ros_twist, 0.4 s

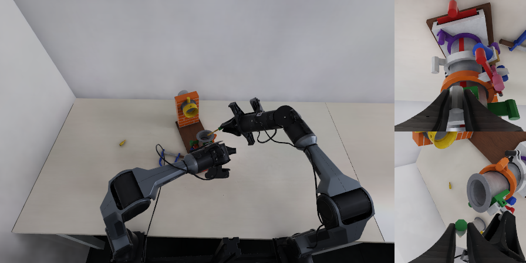R 344 -45 294, 29 72 -63, -44 -48 -76, 10. L 305 2 185, 52 5 -85, -9 100 0, 13. Camera -117 41 929, 57 2 -82, 3 -100 0

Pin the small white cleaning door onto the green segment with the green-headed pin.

right_twist: {linear: {x: 0.000, y: 0.000, z: 0.000}, angular: {x: 0.00, y: 0.00, z: 0.00}}
right_gripper: {position: 0.000}
left_twist: {linear: {x: 0.000, y: 0.004, z: -0.008}, angular: {x: 0.00, y: 0.00, z: 0.00}}
left_gripper: {position: 0.000}
